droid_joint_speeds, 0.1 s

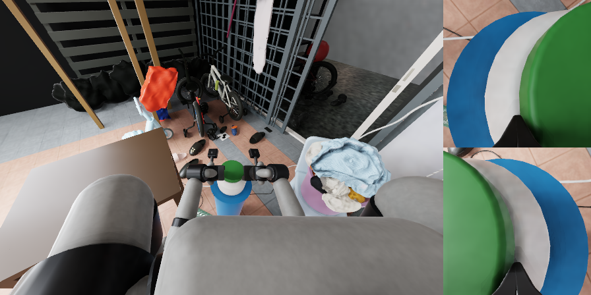R joints 20 6 -13 -119 14 64 5, 481 -61 621, 53 29 -80, 17 -96 -24, 0. L joints 20 8 -11 -120 14 63 4, 480 74 621, 54 -28 -79, -16 -96 23, 0. Torso joints 517. Base. Camera 62 59 1246, 69 0 -73, 1 -100 0

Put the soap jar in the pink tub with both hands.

[0.13, -0.29, -0.03, -0.06, -0.44, 0.08, -0.20, 1.00, 0.12, -0.29, -0.02, -0.07, -0.43, 0.10, -0.22, 1.00, 0.000, 0.000, 0.000, 0.00]
